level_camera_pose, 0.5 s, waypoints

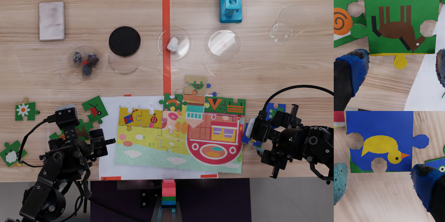R 231 806 26, -28 96 10, 32 -1 95, 50. L -199 808 19, -6 97 23, 97 1 23, 52. Camera 848, 0 99 11, 100 0 0
R558701257472596510532499595050 L450702255494597523597501523052

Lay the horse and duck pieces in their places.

R545701269486595527588499548045 L475701265501597525600498501048
